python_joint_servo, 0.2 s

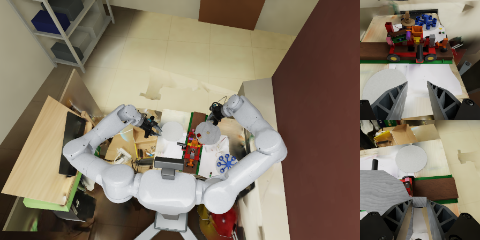R joints 32 -45 -55 -83 71 11 50, 481 -179 240, 11 49 -86, 98 -21 1, 17. L joints 33 -27 -20 -98 -35 14 -64, 369 109 191, -6 -71 -70, -100 9 0, 28. Camera -155 -47 1355, 48 3 -88, 10 -99 2
right.servo_j([0.550, -0.790, -0.961, -1.450, 1.231, 0.195, 0.875])
right.gripper.move(0.017)
left.servo_j([0.576, -0.477, -0.353, -1.718, -0.604, 0.247, -1.109])
left.gripper.move(0.028)

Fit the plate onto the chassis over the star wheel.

right.servo_j([0.525, -0.821, -0.953, -1.446, 1.222, 0.175, 0.875])
right.gripper.move(0.000)
